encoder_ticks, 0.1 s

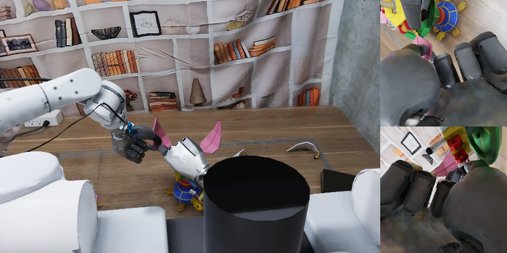R joints -62 -28 -40 -116 -112 -13 -8, 491 64 199, 84 18 -51, -39 -46 -80, 8, tips -28 -163 222, -26 -179 224, -7 -148 128, 12 -151 122, 32 -151 116. L joints -23 59 84 -110 -113 57 44, 538 92 194, 1 -82 -57, 27 55 -79, 2, tips -34 162 223, -36 170 224, -12 147 136, 10 150 133, 29 151 125. Camera -204 71 813, 80 -8 -59, -10 -99 0
1345,1728,1595,733,769,1899,1961,8,-28,-163,222,-26,-179,224,-7,-148,128,12,-151,122,32,-151,116,1789,2720,3007,798,757,2701,2547,2,-34,162,223,-36,170,224,-12,147,136,10,150,133,29,151,125

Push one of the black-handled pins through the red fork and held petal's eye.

1342,1732,1590,731,764,1896,1965,0,-28,-163,222,-26,-178,224,-7,-148,128,12,-151,122,32,-151,116,1789,2720,3007,797,756,2703,2547,0,-34,161,224,-36,170,224,-12,147,136,10,149,133,29,151,125
